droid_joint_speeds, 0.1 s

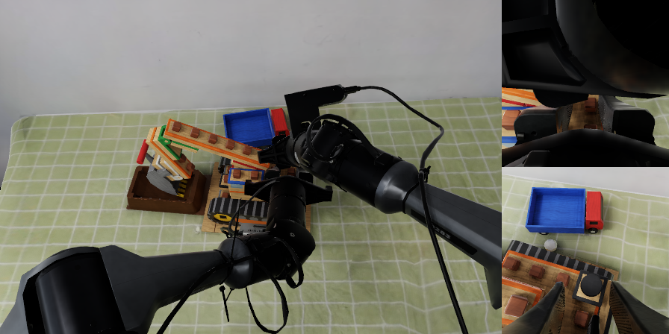R joints 40 101 -77 -30 39 51, 396 -46 175, 60 14 -79, 21 -98 -1, 37. L joints -59 113 -71 84 47 63, 370 -38 136, 87 -7 -49, -9 -100 -3, 28. Camera 13 -3 711, 54 5 -84, 1 -100 -5

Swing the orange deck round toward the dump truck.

[-0.02, 0.06, 0.01, -0.03, -0.06, 0.03, 0.64, 0.01, 0.03, 0.01, 0.05, -0.01, -0.07, 0.71]
